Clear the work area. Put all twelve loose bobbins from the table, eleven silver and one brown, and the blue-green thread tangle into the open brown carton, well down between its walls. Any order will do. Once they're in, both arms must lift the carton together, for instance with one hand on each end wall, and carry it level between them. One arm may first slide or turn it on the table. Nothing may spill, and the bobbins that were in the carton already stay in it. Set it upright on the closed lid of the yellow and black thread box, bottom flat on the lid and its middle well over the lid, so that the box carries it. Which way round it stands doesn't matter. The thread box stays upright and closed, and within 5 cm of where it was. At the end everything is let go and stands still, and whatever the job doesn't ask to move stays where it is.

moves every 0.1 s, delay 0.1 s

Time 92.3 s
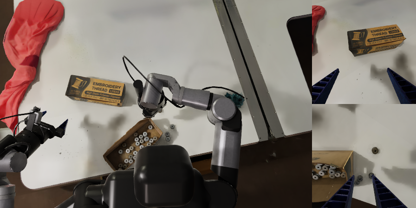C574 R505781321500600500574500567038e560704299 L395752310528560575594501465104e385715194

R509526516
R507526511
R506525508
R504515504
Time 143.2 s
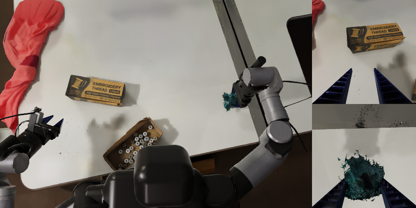C574 R602789337501600499524499403061e607706276 L396753308526563573595497469043e385712193

R471475491500486501490 L506502491495497500500
R472476491500487501490 L506503491494497500500
R471477491501486500490 L506503491494496499500
R470476490501486500490 L506503489493496499500
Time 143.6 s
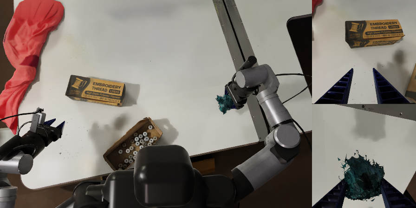C574 R591780332501600499542499409061e610701274 L398754304523569569597493475043e385709192

R478482494500490501490 L505502492495497500500
R477487493500490501490 L506503492495497500500
R472489490501488500490 L507504488493496499500
R466491488501486500490 L508504487492495500500
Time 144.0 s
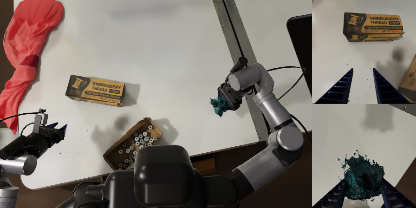C574 R582774328501600500556499417061e610698273 L401756300520574564598489482043e385706192

R466494487500486500490 L508504487492495500500
R465497487500486501490 L509504487492495499500
R465498487501486501490 L508504487492495499500
R465498487501487500490 L508504487492495500500
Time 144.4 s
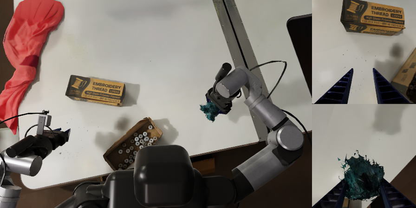C574 R569774322501600500571499430061e608698274 L405758295517581556599485492043e385702193

R465497488501486500490e493506510 L507503487492495500500
R466497488500486500490e492507511 L508503487492496499500
R466499486500487501490 L508504487492495499500
R466499486500487500490 L508504487492495499500
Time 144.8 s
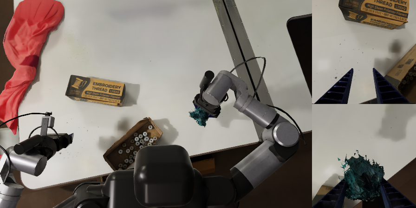C574 R555773316501600500583499444061e605699278 L408759289514587547599483502043e384699195

R466498487501486500490 L508504487493495499500
R466498487501486500490 L508504487492495499500
R467498487500487500490 L508504487492495499500
R467498487500487500490 L508503487492495500500
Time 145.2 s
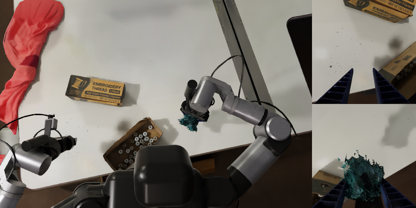C574 R542773310500600500592500461061e599701284 L411761284513592538597481512043e384696198

R468499486500487500490 L508504486492495500500
R468499486500486500490 L508504487492495499500
R468499486501486500490 L508504487492495499500
R468498487501487500490 L508503487492495499500
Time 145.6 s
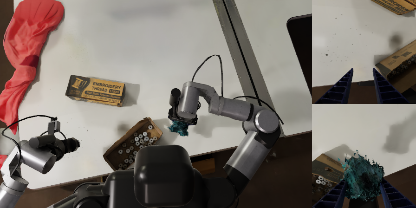C574 R529773304500600500598500479061e590702290 L415762279512595528596482523043e383694201

R468498487500487500490e473494514 L508504487492495499500
R468499487500487500490e471492514 L508504487492495499500
R468499487501487500490 L508504487492495499500
R467499486500486500490 L508504487492495499500
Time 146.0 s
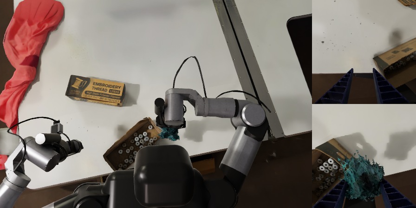C574 R517773298500600500600500495061e580701294 L418764274512597519593483531043e382692205

R467498487500486500490 L508504486492495499500
R468498488501487499490 L507503487492495499500
R468499487501487500490 L508503487492495499500
R468499487500487500490 L507504487492495499500
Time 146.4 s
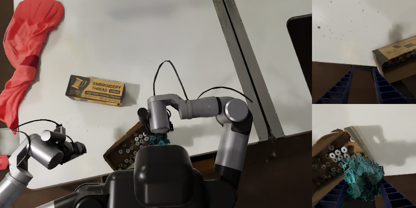C574 R504773292500600500599500515061e567701298 L421765269513599508590485541043e381690208

R468499487500488500490e465493503 L507504487492495499500
R468499487501488500490e465491501 L507504488493495499500
R468499488501487500490 L507503488493496499500
R468498487500487500490 L506503488493496499500
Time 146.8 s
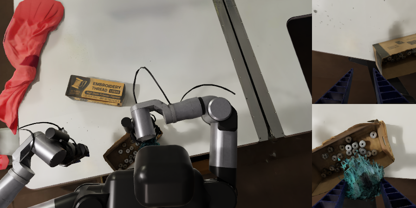C574 R489773285499600500593501536061e551699298 L425767263515599498586488550043e381689212

R468498487500487500490 L506504489493496499500
R468499487500487500490 L506503490494496499500
R468499487501487500490 L505503490494496499500
R472508489501486500490 L505503490494496499500
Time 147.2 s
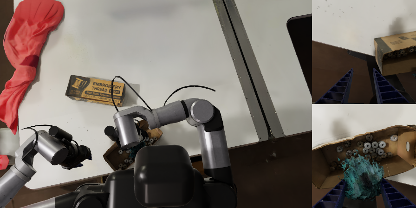C574 R476773279499600500585501553061e538700296 L428768259517598491583491556043e381688215

R477516491501485500490e473501492 L505503491495497499500
R488524495500489500490e484504495 L504502492495497499500
R496527499500493499490 L505502492495497499500
R500526500500497499490 L504502493496497500500
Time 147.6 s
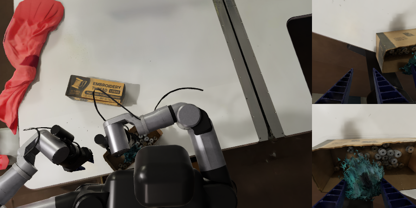C574 R470782277499600501575500567061e530702294 L430769256519597485580494560043e381688216

R500524498 L504502493496497500500
R500521499 L504502493496498499500
R500518499 L504502494496498499500
R500511499 L503502496497498500500
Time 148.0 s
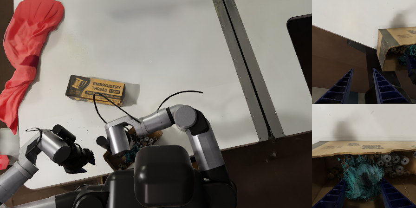C574 R470790277499600501574500567061e529706294 L431769254520596481578496563043e380687217

R500509499 L502501497498498500500
R500510499 L502501496498499499500
R500510499 L502501496498499499500
R500507499e498497499 L502501497498498500500
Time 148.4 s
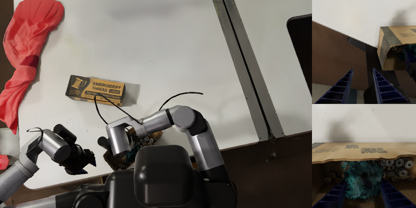C574 R470794277499600501574500567061e528708293 L432770252521595478576498564043e380687218

R500506499e498496499 L502501497
R500504501 L502501497498499499500
R500504500 L502501497
R499503499
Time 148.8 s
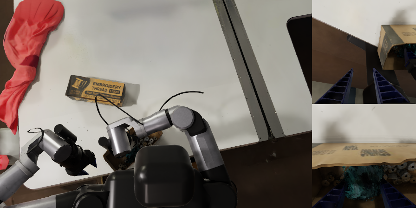C574 R470796277499600501574500567061e528708293 L433770252522595477575499566043e380687219

R499502499500500500525 L501501498498499500500
R499500499500500500525 L502501496497498500500
R500500499500500500520 L502501497
hold
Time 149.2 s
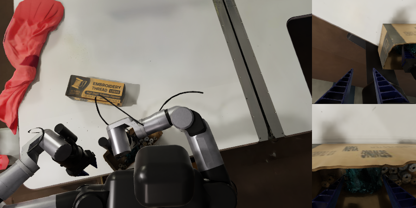C574 R470797277499600501574500567084e528708293 L433770251523594475574500567043e380687220

hold
hold
R500489499
R500479499
R498477510500500503500
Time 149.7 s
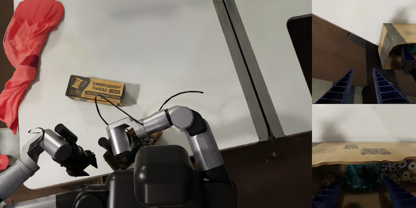C574 R470793277500600500574500567084e529707294 L433771251523594475574500567043e380687220

R497483518500500505500
R497491526500500507500
R496496528499500509500
R496498525499501507500
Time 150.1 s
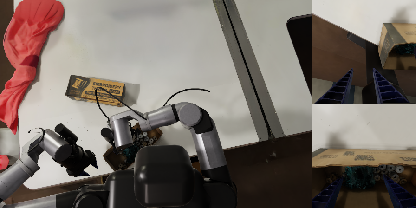C574 R469789285492600500573506568084e533705295 L433771251523594475574500567043e380687220

R494499519499501504500
R491499515
R489499512
R489499510
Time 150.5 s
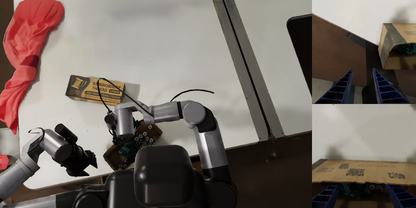C574 R466789293487599499573511567084e536706296 L433771251523594475574500567043e380687220

R489498512
R489498513
R490498512
R493498508
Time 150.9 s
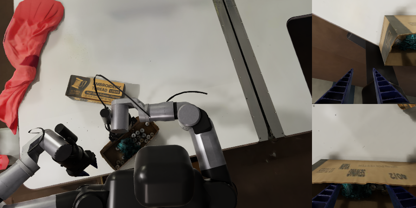C574 R462789297487599499573511567084e532707295 L433771251523594475574500567043e380687220

R494498506
R494498505
R494498506
R495498504
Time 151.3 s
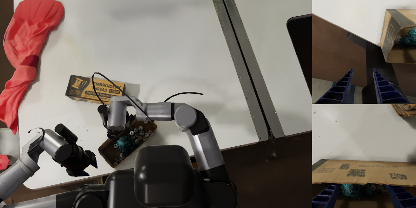C574 R460789300487599499573511567084e529707294 L433771251523594475574500567043e380687220

R495498504e495493498
R495497505e494493498
R496498507
R497499504
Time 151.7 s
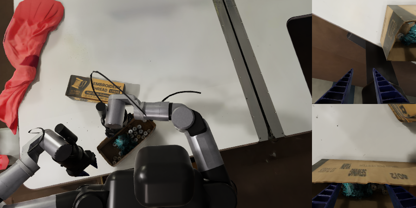C574 R458789301486599499573511567084e527706293 L433771251523594475574500567043e380687220

hold
hold
hold
hold
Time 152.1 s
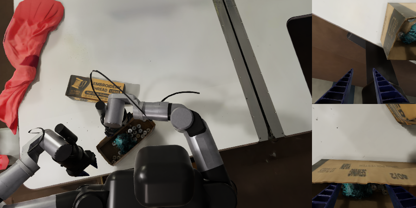C574 R458789302486599499574511567084e527706293 L433771251523594475574500567043e380687220

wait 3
R504490499502500501500 L502501505501501501500
R508481498503500502500 L505501510503501502500
R514475504509500506500 L506502514504501502500
R518475508514501509500 L506502515504501502500
R523480508515500510460 L506503514504501503500
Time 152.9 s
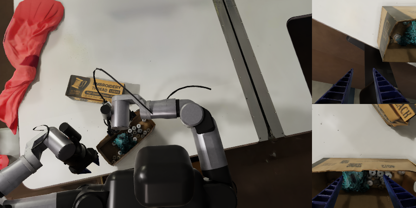C574 R463779304478597511575509566084e539699296 L436772255520595477575500567043e380686225

R525485508515499509460 L506503514504501503500
R528492509515500509472 L505503512503501502500
R529497508516500509491 L505503512503500502500
R529505505513500508500 L504503511503500502500
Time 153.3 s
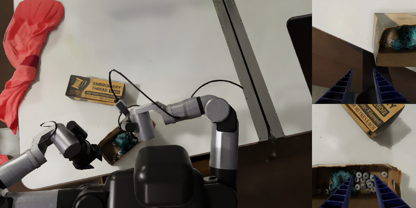C574 R471774310466589531574505567044e555694298 L438773259517597481575500566043e381685231

R527508503511500507500e539515497 L504503510503501501500
R525508503509500506500e535518497 L504503510502501501500
R522508501507500506500 L503504509502500502500
R513506500504500503500 L501502506
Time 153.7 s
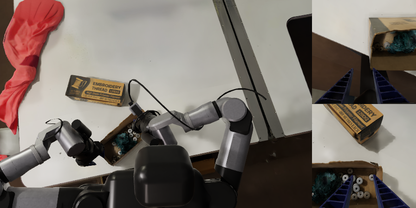C574 R482775315455576548574502567043e571698297 L439775263514598484575500566043e382685236

R512507499503500502500 L502502505
R512504503505501504500 L502502506501501501500
R513506500503501503500 L501502505
R509505499502500502500 L501502504502500500500
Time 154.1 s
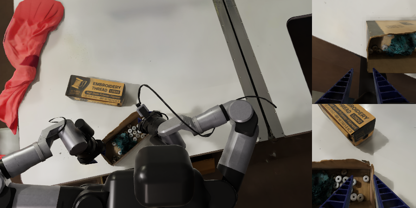C574 R486776316452571552574501567043e578702296 L440776265513598484575501566043e382685239

R509504500503501502500 L501502505
R508504500502501502500 L501502503
R507504499501500501500 L501501503501500501500
R506503500501500501500 L500501503
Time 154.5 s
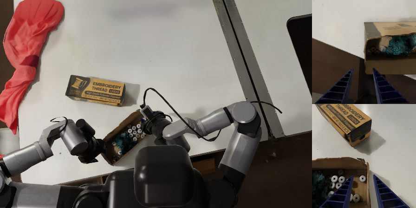C574 R489777317451567555575500566043e581704294 L441776266513598486575500566043e383685240

R505503499501500502500 L501501503
R505503499502501502500 L501501504
R506504499 L500502504501500501500
R504504498500500501500 L500501503
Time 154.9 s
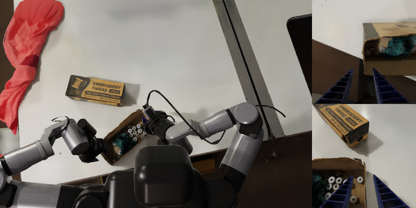C574 R491777318450565558575500566043e584706294 L441777267512598487575500566043e383685241

R502502498
R501502497
R501502498
R501502499
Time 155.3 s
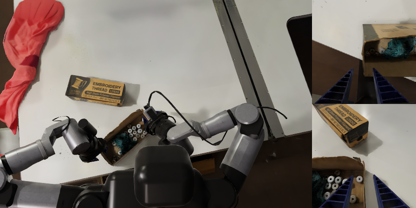C574 R491778317449564558575500566043e585706293 L441777267512598487575500566043e383685242

R501502498
R501502499
R501502499
R501502499
R501502499
R501502499
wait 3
R499507500 L500508500
R498514501500498500500 L500515499500499500500
R499518501 L500517497
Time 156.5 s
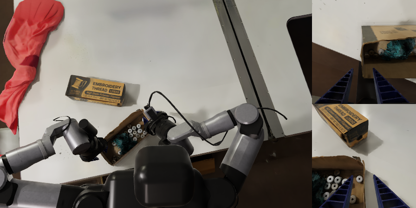C574 R491780317448564557574501567043e585708293 L441780268512599488575499566043e383685243

R500515501 L500515497
R499510499 L500510498
R499508500500500500483 L500508498499499500483
R500508500500500500483 L500508499500499500483
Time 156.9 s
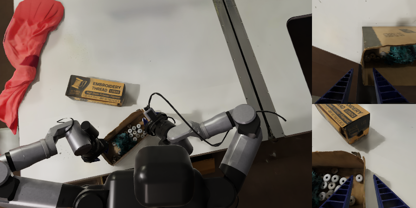C574 R491785318448564557574500567039e585711293 L441784267512599487575500566040e383686245

R500508499500500499491 L499508499500500500490
R499506499 L500506498
R500505500 L500505498
R501505501 L500505499
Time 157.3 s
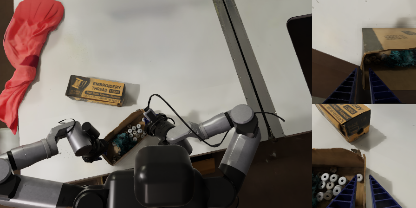C574 R491787318449564557574500567027e584714293 L441786268511599488575499566026e384687246

R500505500 L500506499
R499505500 L500506499
R499504499 L499504499
R499502500500500500474e502505498 L499502499499499500474
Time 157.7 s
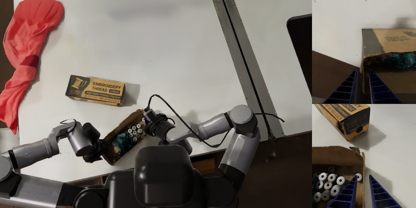C574 R491789318449564557574500567027e584715293 L441788267511599488575500566026e384687247

R499500500500500500474 L500501499499499500474
R500499501500500501487 L500501498499500500488
hold
hold
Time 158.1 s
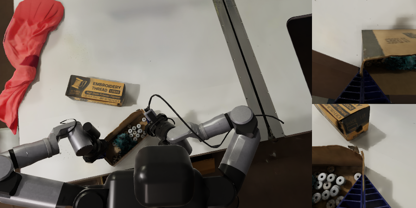C574 R491790318449564557574500567004e585716292 L441788267512598487575500567003e384687247

hold
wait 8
R499491499 L499492500
R498483500 L498484500
R497471505 L497475505
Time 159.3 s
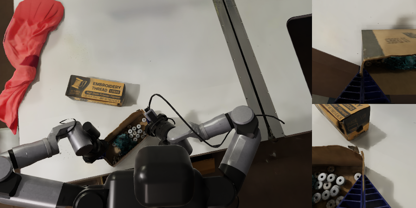C574 R491787318448565556574501567004e585713293 L441785267512598486575501567003e384686246

R496465507 L496469508
R494460511 L494464512
R492458512 L492462513
R491457516e498477500 L491462517
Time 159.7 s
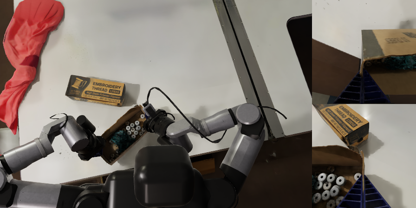C574 R489773320449565556574501567004e584703293 L439771270512598485575501566003e383684241

R489459518e497480499 L490463519
R486463522 L487467523
R485466526 L486471526502499500498
R485475526 L485478526
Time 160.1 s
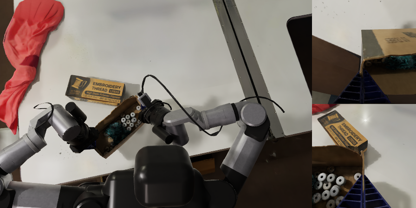C574 R485760327448565556574501567004e583696293 L435758276512598486575500566003e384682240

R485481525 L485484526
R484490526 L485492526
R484495527500499500498 L485497527500498500498
R484500526e484509508 L485502527
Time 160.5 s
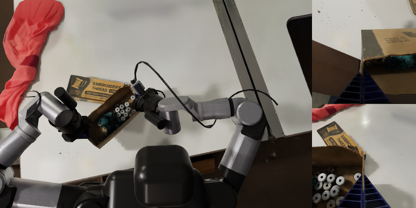C574 R478754339448564556574501568004e576693295 L429753288512598487574500567003e385681244

R483502526e483512508 L484505527
R483504525 L483506526
R483503525 L483505527
R483503526 L483505527
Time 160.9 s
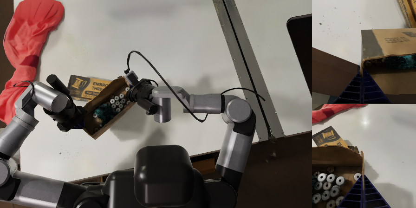C574 R471756350448564556574500568003e569697297 L422754298512598487574500567003e388681251

R483503526500499500498 L483505526
R483502526 L484505526501498500498
R483502526 L483505527
R484503524 L484505526
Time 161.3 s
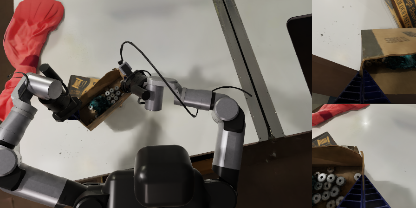C574 R464757361448565556573500569003e560700299 L416756308512598487574500567003e391682258

R485503523e477512502 L485505525
R486502521e478512501 L486504523
R486502518500499501498 L487504521
R488502517 L488504518500498500498
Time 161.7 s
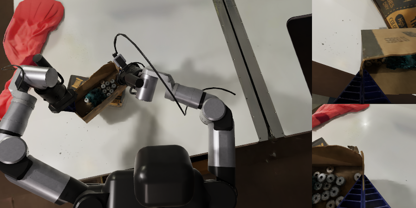C574 R459759370448564556573499569003e550703299 L410758318512598487574500568003e395684265

R488501515 L489503516
R492500508 L492502510
R493500507 L493502509
R492500508 L493503510
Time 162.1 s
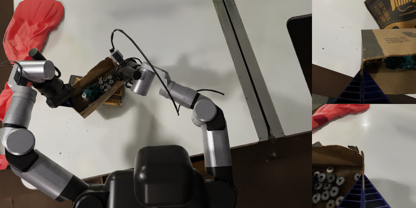C574 R456760374447564556572500569003e545706298 L408758322512598487573500568003e398685269

R493500506 L494503508e508498507
R495501503 L496504505e506497504
R494502502 L495505504
R495503502 L496505504
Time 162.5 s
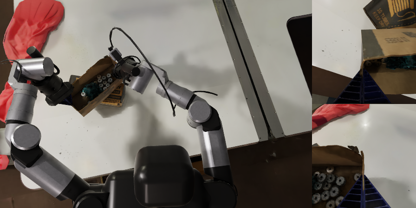C574 R454761377447564556572499569003e541707297 L406760324513598487573500569003e400686272

R496503501 L497505503
R497503500 L498505502
R497504499 L498505502
R497504498 L498506501
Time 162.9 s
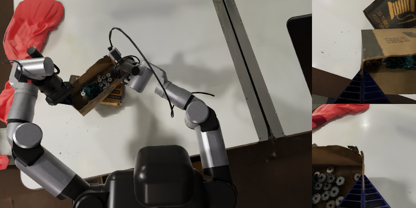C574 R453763378447564556572500569003e539708297 L406762325513598487573500569003e401687273

R497504498 L498506501
R497503498 L498504501
R497501498 L498502501
R497500498 L498501501
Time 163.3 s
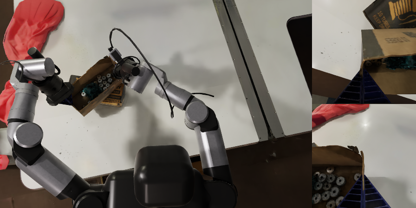C574 R453764378447564556572500569003e539709297 L406763325513598487573500569003e401687273

R497500498 L498501501
R497500498 L498501501
R497500498 L498501501
R497500498 L498501501
R498499498 L498501501
R498499498
R498499499
R498499499499499500524 L499500501500499501524
R498499499499499500524 L499500501500499501524
R500499500500501500516 L501500499500500500516
